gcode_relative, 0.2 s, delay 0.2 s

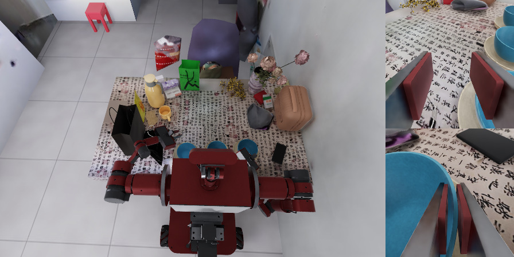R 297 -345 73, 53 -63 -57, -82 -55 -15, 7. L 411 182 164, 48 -76 -44, -85 -53 1, 33. Camera -169 49 1375, 46 3 -89, 3 -100 -2

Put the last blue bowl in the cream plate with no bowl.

T1 G91 G1 X0.1 Y-0.1 Z0.9 A0.4 B0.0 C0.0 S23.6
T2 G91 G1 X0.0 Y0.0 Z0.0 A0.0 B0.0 C0.0 S33.5
